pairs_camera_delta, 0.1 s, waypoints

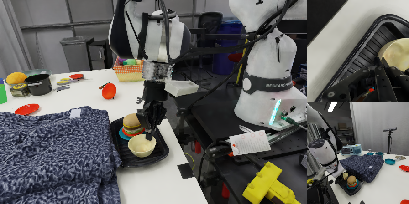R -11 102 601, -12 97 20, -55 10 -83, 4. Camera 416, -5 -88 -46

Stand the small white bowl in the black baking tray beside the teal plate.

position x=-3 y=+5 z=+9 rotation rx=+0.8 ry=-0.4 rz=+0.7 grip=+21
